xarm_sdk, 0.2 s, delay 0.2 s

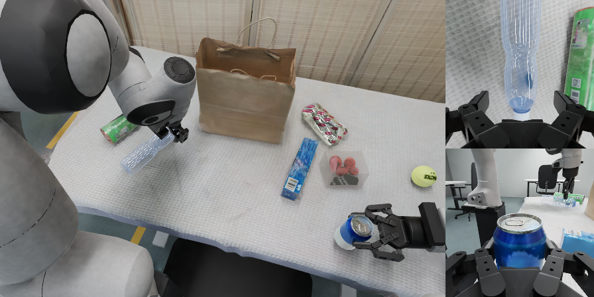R 287 -258 105, -19 97 -17, 98 19 1, 58. L 457 325 84, 13 31 -94, 38 86 34, 85. Camera -15 6 811, 52 15 -84, 28 -96 1
right.set_servo_cartesian([287.3, -258.4, 105.4, 178.2, -80.0, 102.9])
right.set_gripper_position(584)
left.set_servo_cartesian([456.9, 324.9, 84.5, 160.2, -0.2, 156.0])
left.set_gripper_position(849)

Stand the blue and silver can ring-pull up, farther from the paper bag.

right.set_servo_cartesian([287.6, -258.5, 94.0, 179.1, -80.0, 102.0])
right.set_gripper_position(579)
left.set_servo_cartesian([466.8, 335.2, 50.4, 160.0, -0.1, 156.0])
